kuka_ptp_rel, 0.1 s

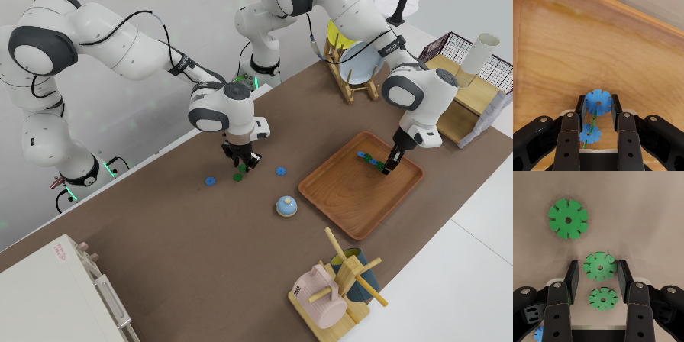R joints 65 14 -16 -126 4 140 -61, 350 5 13, 0 0 -100, 94 33 0, 42. L joints -24 32 19 -94 -31 123 -3, 683 353 37, 1 -26 -97, 32 -91 25, 32. Camera 877 -376 957, -42 36 -83, 65 76 -1

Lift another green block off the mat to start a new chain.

R: GRIP(42.0)
L: GRIP(0.3)
